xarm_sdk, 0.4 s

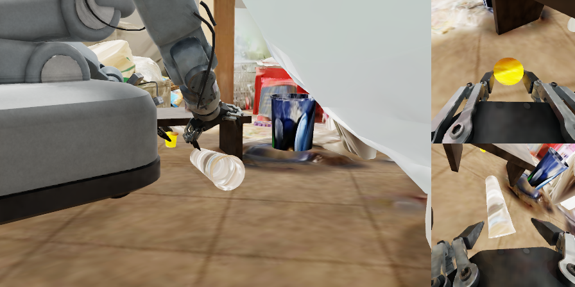R 148 -290 104, 65 36 -67, 74 -51 44, 101. L 366 156 16, 38 -66 -64, -87 -50 -1, 51. Camera -665 -1102 339, 69 70 -21, 71 -70 1
right.set_servo_cartesian([148.5, -290.2, 104.0, 146.9, -37.0, 76.7])
right.set_gripper_position(846)
left.set_servo_cartesian([365.7, 156.0, 16.4, -179.5, -49.9, -60.5])
left.set_gripper_position(431)

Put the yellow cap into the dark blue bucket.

right.set_servo_cartesian([148.8, -290.3, 104.0, 146.9, -37.0, 76.8])
right.set_gripper_position(849)
left.set_servo_cartesian([366.7, 158.5, 23.9, -181.0, -49.8, -58.9])
left.set_gripper_position(91)
